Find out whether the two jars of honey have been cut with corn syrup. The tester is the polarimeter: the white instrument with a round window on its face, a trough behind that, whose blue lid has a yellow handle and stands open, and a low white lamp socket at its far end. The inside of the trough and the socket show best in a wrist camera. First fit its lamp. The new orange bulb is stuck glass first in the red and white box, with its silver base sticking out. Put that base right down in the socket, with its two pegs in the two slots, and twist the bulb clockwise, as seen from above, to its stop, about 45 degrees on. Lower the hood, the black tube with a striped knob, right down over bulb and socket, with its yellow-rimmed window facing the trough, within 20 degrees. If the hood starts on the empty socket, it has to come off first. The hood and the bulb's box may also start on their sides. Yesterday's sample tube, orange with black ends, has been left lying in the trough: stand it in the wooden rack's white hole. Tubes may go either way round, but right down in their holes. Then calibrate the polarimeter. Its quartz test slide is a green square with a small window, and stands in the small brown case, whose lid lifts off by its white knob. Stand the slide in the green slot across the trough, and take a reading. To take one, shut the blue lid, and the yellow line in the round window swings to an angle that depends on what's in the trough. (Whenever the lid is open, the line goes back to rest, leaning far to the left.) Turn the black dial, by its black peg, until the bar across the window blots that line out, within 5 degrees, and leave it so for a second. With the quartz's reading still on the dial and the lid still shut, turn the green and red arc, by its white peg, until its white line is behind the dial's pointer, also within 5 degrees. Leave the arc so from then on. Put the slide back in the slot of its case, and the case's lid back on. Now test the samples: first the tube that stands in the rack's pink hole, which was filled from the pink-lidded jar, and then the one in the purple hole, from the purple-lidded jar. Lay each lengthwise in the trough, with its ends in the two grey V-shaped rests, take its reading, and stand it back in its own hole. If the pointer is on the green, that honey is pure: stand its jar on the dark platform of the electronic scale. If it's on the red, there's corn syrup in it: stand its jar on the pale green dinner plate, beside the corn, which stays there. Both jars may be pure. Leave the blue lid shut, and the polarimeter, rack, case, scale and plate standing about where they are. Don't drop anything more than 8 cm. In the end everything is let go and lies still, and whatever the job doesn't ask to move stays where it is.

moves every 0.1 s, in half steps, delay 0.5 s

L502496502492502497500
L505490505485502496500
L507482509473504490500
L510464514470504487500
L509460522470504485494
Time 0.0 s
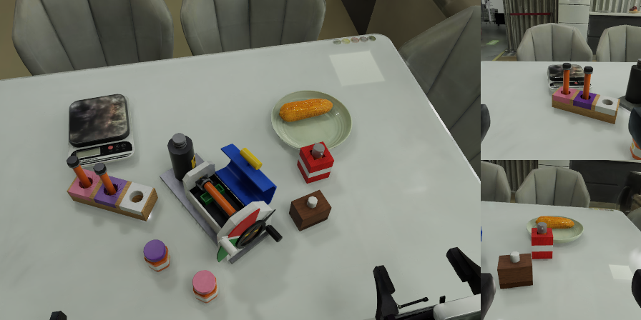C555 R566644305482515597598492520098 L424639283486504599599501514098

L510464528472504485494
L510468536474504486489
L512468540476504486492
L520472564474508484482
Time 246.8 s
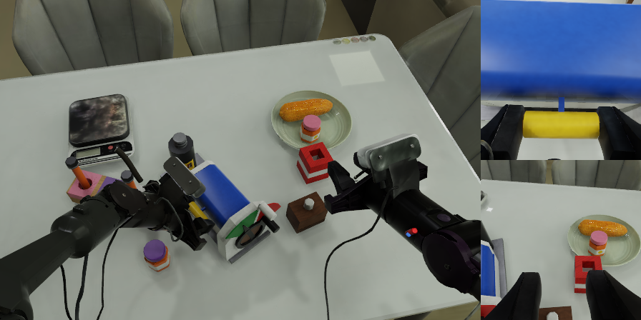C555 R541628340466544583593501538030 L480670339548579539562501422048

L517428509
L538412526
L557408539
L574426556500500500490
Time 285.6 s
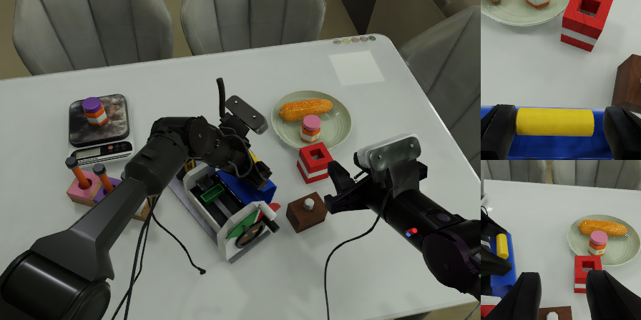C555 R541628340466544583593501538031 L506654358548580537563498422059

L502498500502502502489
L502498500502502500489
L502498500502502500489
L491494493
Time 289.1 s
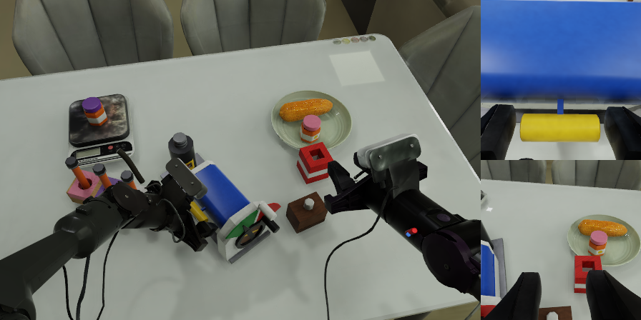C555 R541628340466544583593501538031 L481671339547579539562502422061

L466426446500498500500
L474434447
L482456459500496500500
L486472471
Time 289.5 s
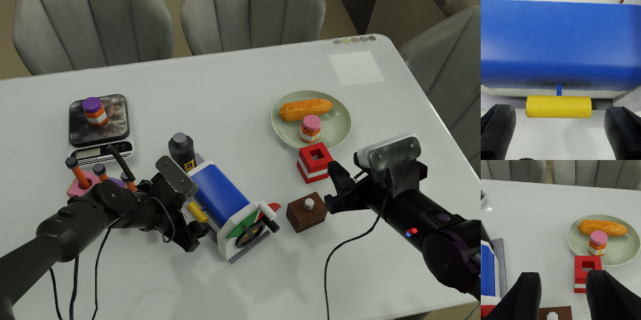C555 R541628340466544583593501538031 L477665336548579538562500422061

L490490486
L493500495
L494506499
L494506501
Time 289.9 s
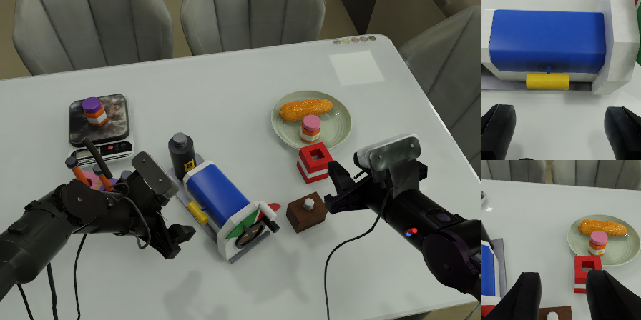C555 R541628340466544583593501538031 L472650327549578539562501421061

L496506501
L496504501
L496504501
L497502504
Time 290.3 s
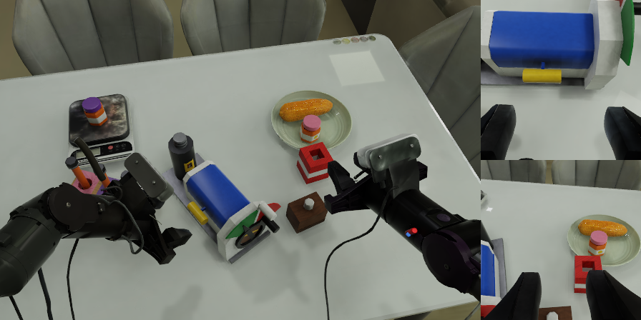C555 R541628340466544583593501538031 L472648325548578539562501422061

L497502504
hold
hold
hold
hold
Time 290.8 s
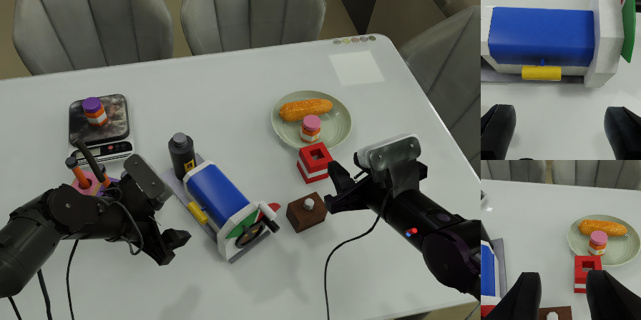C555 R541628340466544583593501538031 L471649325548579539563500422061

hold
hold
hold
hold
hold
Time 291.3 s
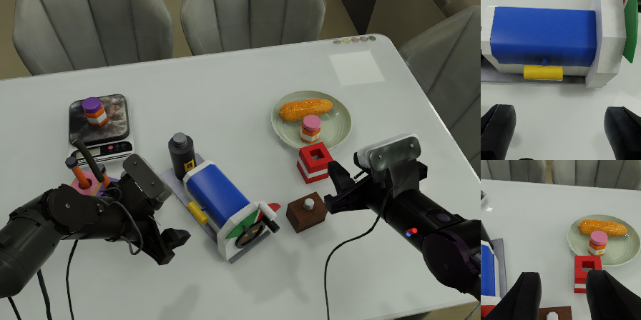C555 R541628340466544583593501538031 L471649325548579539563500422061

hold
hold
hold
hold
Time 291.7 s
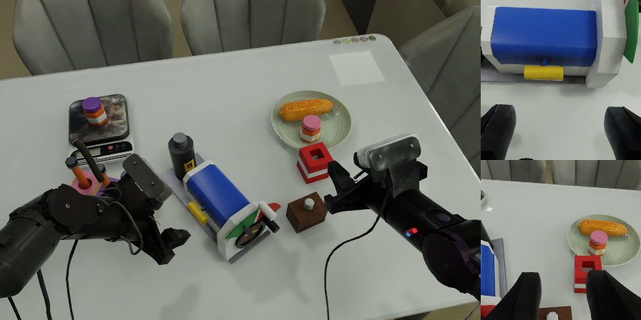C555 R541628340466544583593501538031 L471649325548579539563500422061

hold
hold
hold
hold
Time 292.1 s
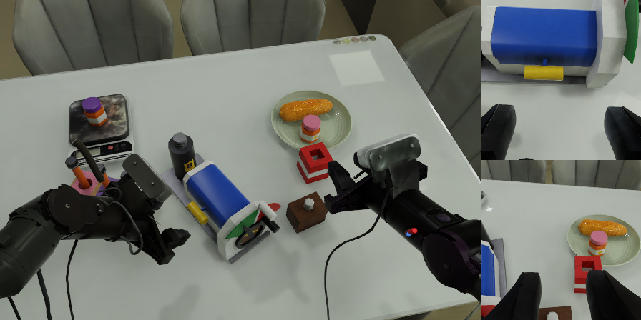C555 R541628340466544583593501538031 L471649325548579539563500422061

done
